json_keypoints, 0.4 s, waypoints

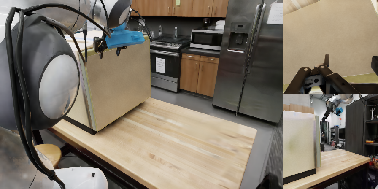R 487 176 430, 29 49 -82, -84 54 2, 72. Camera -130 -322 622, 78 44 -44, 47 -88 -4
{"arm": {"points": [452.4, 117.4, 528.1, 526.2, 151.5, 428.5, 448.5, 201.0, 430.6]}}

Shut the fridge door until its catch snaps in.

{"arm": {"points": [453.8, 88.1, 556.9, 535.0, 119.0, 458.2, 443.1, 174.8, 458.6]}}
